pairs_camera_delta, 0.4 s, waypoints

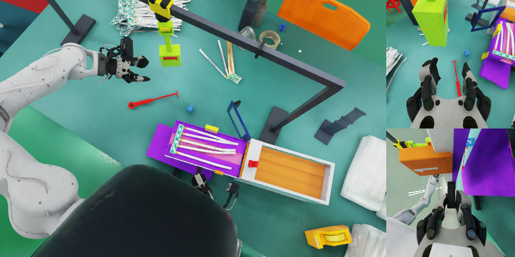R 17 182 849, -40 -89 23, 0 25 97, 19. L -176 -217 850, 89 1 45, 12 96 -26, 55. Camera 982, 0 -24 -97

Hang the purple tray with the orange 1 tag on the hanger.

R: position x=+0 y=+0 z=+0 rotation rx=+0.1 ry=+0.5 rz=+0.2 grip=-19 | L: position x=+30 y=-48 z=-70 rotation rx=+2.7 ry=+17.9 rz=-1.6
